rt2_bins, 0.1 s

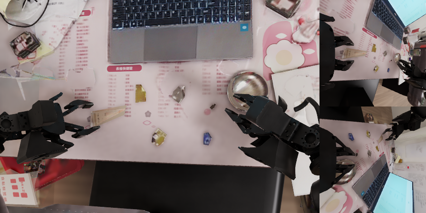R 223 -173 44, 41 71 -58, 87 -50 0, 28. L 196 182 32, 18 -62 -76, -96 -28 0, 52. Camera 153 -203 853, 8 25 -97, 2 -97 -25

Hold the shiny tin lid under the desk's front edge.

0 128 128 124 128 128 128 187 128 128 126 128 128 128 128
